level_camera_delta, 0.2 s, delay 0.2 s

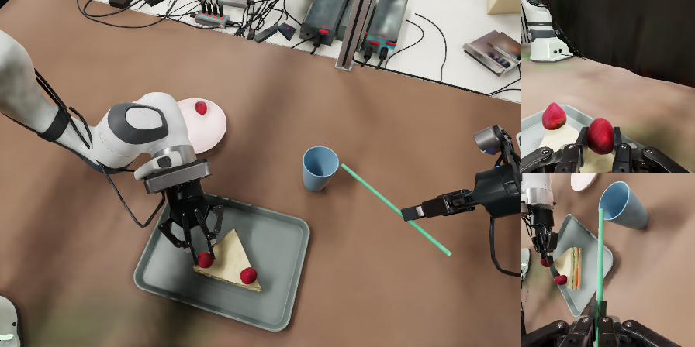R 266 557 213, -70 71 2, 68 66 33, 4. L -115 664 165, 32 27 -91, -94 -5 -34, 29. Camera 754, 0 88 47, 100 0 0

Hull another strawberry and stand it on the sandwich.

R500502504500500500496 L499512500500499498471
